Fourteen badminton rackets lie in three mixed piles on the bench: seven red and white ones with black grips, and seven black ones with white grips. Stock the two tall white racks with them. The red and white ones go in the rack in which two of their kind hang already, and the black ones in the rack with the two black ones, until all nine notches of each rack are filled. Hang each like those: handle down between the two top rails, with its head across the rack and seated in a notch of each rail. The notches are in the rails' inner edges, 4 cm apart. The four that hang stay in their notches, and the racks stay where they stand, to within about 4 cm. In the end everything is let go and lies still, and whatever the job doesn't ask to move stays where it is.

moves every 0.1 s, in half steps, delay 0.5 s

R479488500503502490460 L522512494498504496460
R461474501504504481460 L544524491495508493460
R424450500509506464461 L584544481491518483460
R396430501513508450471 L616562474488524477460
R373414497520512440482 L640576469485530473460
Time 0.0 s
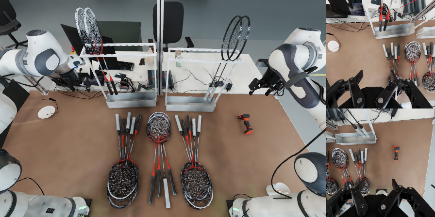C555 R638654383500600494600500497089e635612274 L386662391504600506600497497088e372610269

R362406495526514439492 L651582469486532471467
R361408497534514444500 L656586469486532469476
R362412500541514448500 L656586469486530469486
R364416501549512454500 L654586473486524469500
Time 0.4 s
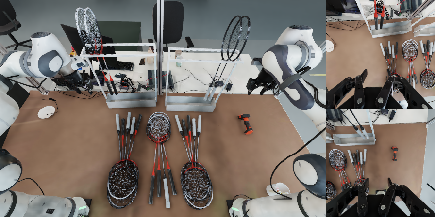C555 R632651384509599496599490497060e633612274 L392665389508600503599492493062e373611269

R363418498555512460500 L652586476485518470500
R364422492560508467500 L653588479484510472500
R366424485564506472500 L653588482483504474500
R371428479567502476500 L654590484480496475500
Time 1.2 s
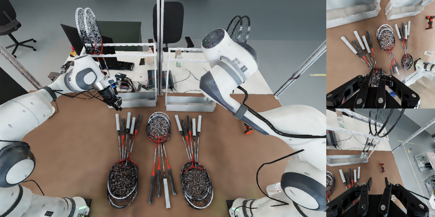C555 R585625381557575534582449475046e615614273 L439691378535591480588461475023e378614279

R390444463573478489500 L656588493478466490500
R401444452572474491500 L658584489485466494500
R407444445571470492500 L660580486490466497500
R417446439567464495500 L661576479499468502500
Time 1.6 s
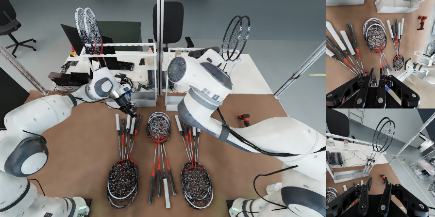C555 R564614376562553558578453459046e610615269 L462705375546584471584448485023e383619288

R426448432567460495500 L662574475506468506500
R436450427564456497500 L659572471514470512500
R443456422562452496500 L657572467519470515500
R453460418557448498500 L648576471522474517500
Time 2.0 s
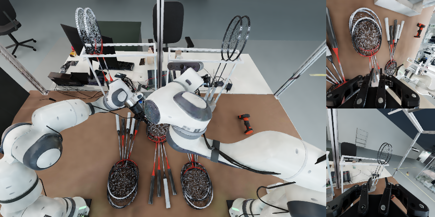C555 R544606370556526578581465453046e609614263 L485720372555578471583444503023e390626295

R459464414555446497500 L641582479522476517500
R468468410550442497500 L628590495519480515500
R474472409548440497500 L618600507516482512500
R483476409542438499500 L602606519514486508500
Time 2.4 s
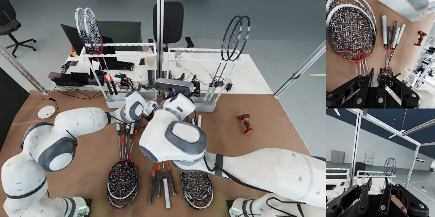C555 R528598361539498592590479462046e614611255 L509733367555581482583446514023e401632296

R491480412540438498500 L594610526510490506500
R495482416536440498500 L575594529508492502500
R499486421532444497500 L563576531506494501500
R503492435524454498500 L542544531507496500500
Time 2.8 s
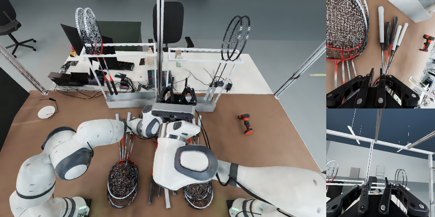C555 R517592349512473596598487484046e624609245 L530745359549587495586452518023e415639293

R506496448517464498500 L528518528505496499500
R507500467510478499500 L518500524505498499500
R508502482505486499500 L514492520
R506504490503492499500 L512492516
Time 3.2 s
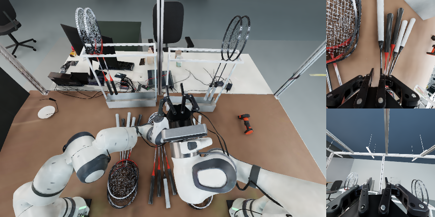C555 R511587336482454587598487513046e635609235 L541761358546589500587455520023e426652294

R506502494503494499500 L509494512
R506502497 L507498508
R506500497 L504502505
R506500497 L502504501
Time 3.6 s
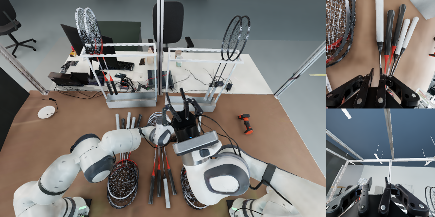C555 R511586329469447579595485528046e641610230 L544766360546589501587455520023e429658295

R506500497
R504500498
hold
hold
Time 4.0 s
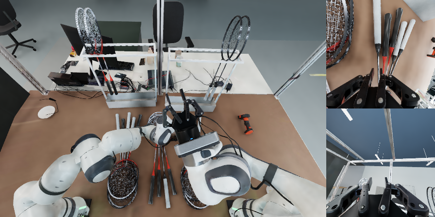C555 R511586328467446578594485529046e642610229 L545765362546589503587454520023e430659295

hold
hold
hold
hold
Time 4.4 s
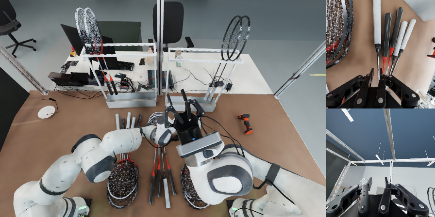C555 R512586328466446577594484530046e643611228 L546766362546589503587454520023e430660295

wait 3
L509510496
L518524492
L527536490
L532546493
L532546497
L530542503
L523528508
L517516510
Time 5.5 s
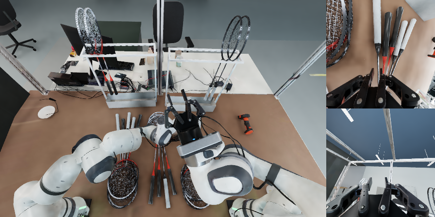C555 R512586328466446577594484530046e643611228 L546766361546589503587454520023e431661295

L513508510
L508502509
L506502506500498500477
L504504505500498500477
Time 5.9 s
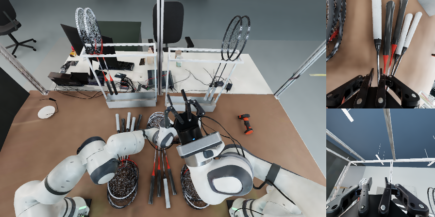C555 R512587328466446577594484530046e643611228 L549773359546589502587455520023e433666295

L503504502500498500480
L503504499500500500490
L501480498500500500493
L498454499500500500493
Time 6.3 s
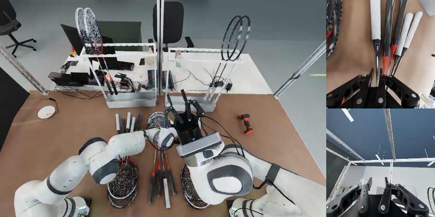C555 R512587328466446577594484530046e643611228 L551774360546589503587454520022e434668295

L497406501498498499493
L493362500497496498493
L479324504491488492493
L465304505485480487493
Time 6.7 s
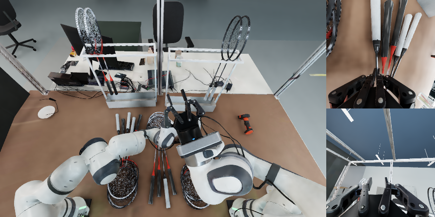C555 R512587328466446577594484530046e643611228 L551773360546589503586454521007e434668295

L445306508476470477493
L429318508469462469493
L420332507465456461493
L420340507466452460493
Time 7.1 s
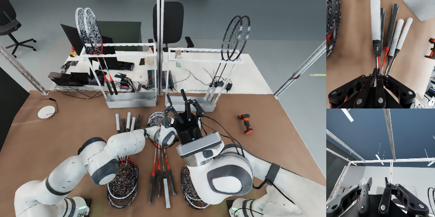C555 R512586328466446577594484530046e643611228 L554763362549587505585452522007e433665294

L421346505467450458493
L425346503468450459493
L426346501468450459493
L426346501470450460493
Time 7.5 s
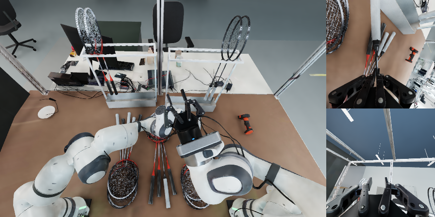C555 R512586328466446577594484530046e643611228 L552735369559580506572444540007e425650293

L426348504470448460493
L425350506469448462493
L422350508470452460493
L420348512469454457493
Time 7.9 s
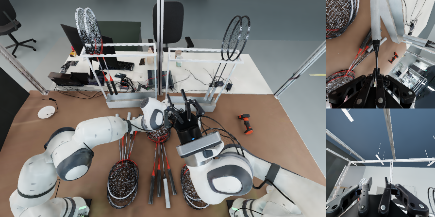C555 R512586328466446577594484530046e643611228 L545711376575566511544439566007e414637293

L410346516473460455493
L405348517477468452493
L398350518483478449493
L394354516489488447493
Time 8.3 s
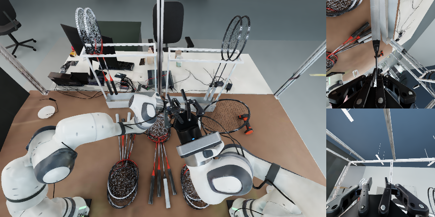C555 R512586328466446577594484530046e643611228 L538687382584549523509445583008e405628289

L394354508497496445493
L394354504504500445493
L411352474522496453493
L426350448537490459493
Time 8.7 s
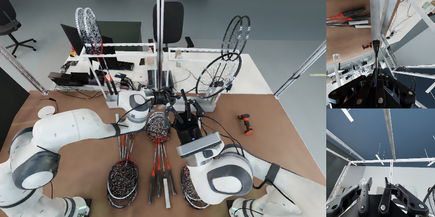C555 R512586328466446577594484530046e643611228 L528662389589530535477461589008e397621284

L457372413551484476493
L481394392556480491493
L490432397549480503493
L496460410540482507493
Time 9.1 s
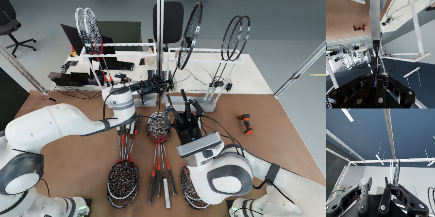C555 R512586328466446577594484530046e643611228 L514637395592502538464475590008e389616279

L491490439526486508493
L487510463517490507493
L484520479509492505493
L486522485506494506493
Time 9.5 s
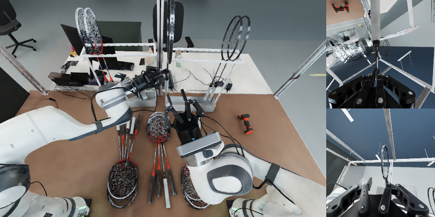C555 R512586328466446577594484530046e643611228 L510615388588478542453463580008e385612270

L486518485504494505493
L486514485505494503493
L487512486503496502493
L489508487
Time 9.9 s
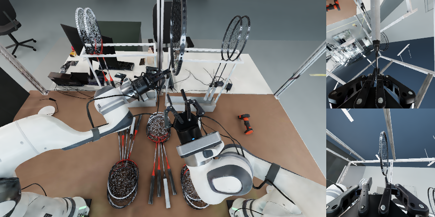C555 R512586328466446577594484530046e643611228 L511609380587474542450453573008e385610263

L492504491
L496500495
hold
hold
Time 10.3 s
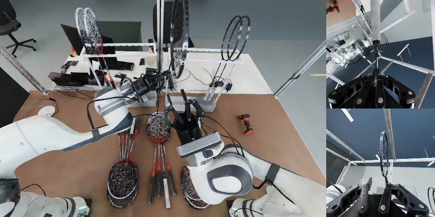C555 R512586328466446577594484530046e643611228 L510611380586474544449452572008e384610262

L505498503
L505498503
L504500505
L502500504
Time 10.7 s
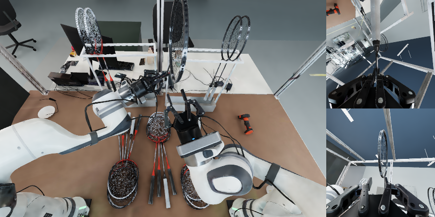C555 R512586328466446577594484530046e643611228 L509612378586475544449451571008e384609260

L502500504
L502500504
L502500504
R499492506500508504500 L502500504
R497486514500514509500 L502500504
R491478525497524517500 L502500504
R483476534493532521500 L502498504
R477470552491532520500 L502498504
R474466566489528519500 L502496504
R478470570490520513500 L502496501
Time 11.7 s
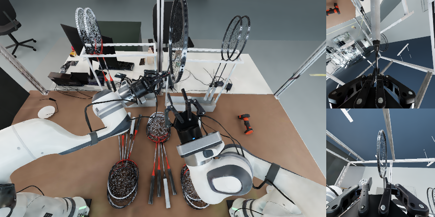C555 R513585328468445577595485529046e642610229 L509612378586475544449451571008e384609260

R482474568491514508500
R485486547491508504500
R491494525492504502500
R492500509493502500460
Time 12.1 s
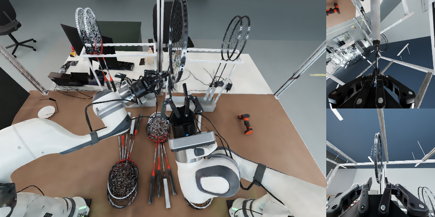C555 R513580331484441579599494516046e636609234 L509612378586474544449451571008e384610260

R494504503493502500460
R495506501493502500460
R495508501493502500467
R495508501494502499478
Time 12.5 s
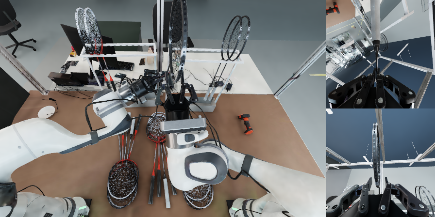C555 R511576340492442581600499510046e629608241 L509612379586474544449451571008e384610260

R496506502496500500488
R498506503497500501490 L497502501501500503527
R496506502498500499490 L494502499501500503527
R506486506498500499490 L473508487501500503526
